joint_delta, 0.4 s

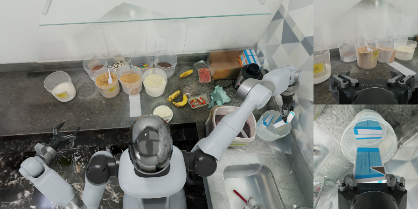R joints -114 -54 -11 53 65 -3 -71, 257 -816 397, -44 -35 -83, 66 -75 -3, 78. L joints 103 -71 -106 -116 -25 30 79, 301 462 371, 89 -38 -26, -40 -92 -1, 102. Camera -187 -7 1390, 50 -3 -86, -6 -100 0

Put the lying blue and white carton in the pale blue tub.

R423521543524512462576495
